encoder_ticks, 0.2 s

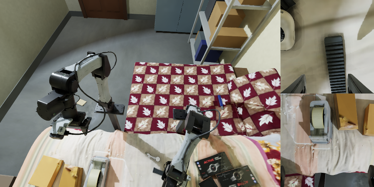R joints -13 78 99 -84 -7 -12, 277 -323 415, 47 1 -88, 1 -100 -1, 98. L joints -21 130 86 -50 -1 -90, 366 144 59, -7 3 -100, 93 -36 -7, 48. Camera 448 -17 1025, -55 -5 -84, -9 100 0
1899,2934,3178,1087,1970,1916,98,1813,3529,3027,1478,2041,1028,48

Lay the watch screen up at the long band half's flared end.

1899,2934,3178,1087,1970,1916,98,1815,3488,3015,1455,2010,1317,56
